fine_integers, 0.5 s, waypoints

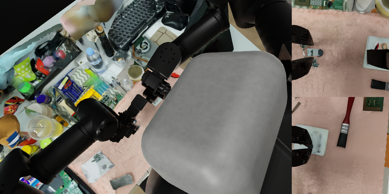R 261 -91 26, 0 0 -100, -21 98 0, 8. L 240 62 18, 4 -16 -99, -98 -19 0, 26. Camera 141 62 886, 16 -15 -97, -67 -74 0
26094,-9057,2594,3323,-31239,17,771,24033,6245,1837,23385,-19308,1999,2623

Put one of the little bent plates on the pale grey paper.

25960,-9102,2491,3322,-31232,28,2271,23969,6017,1775,23387,-19286,2095,0
